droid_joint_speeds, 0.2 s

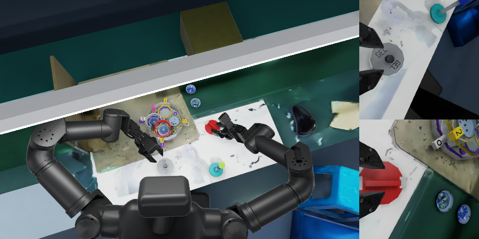R joints 78 -119 -40 -101 -76 11 8, 478 -242 44, 36 45 -82, 78 -62 0, 40. L joints 62 136 40 -120 41 -1 -45, 270 67 152, -37 -44 -82, -76 65 0, 39. Camera 76 -48 1329, 32 1 -95, 6 -100 1

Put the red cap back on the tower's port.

[0.11, -0.11, -0.02, 0.10, -0.05, -0.08, -0.04, 0.63, 0.00, 0.00, 0.00, 0.00, 0.00, 0.00, 0.00, 0.63]
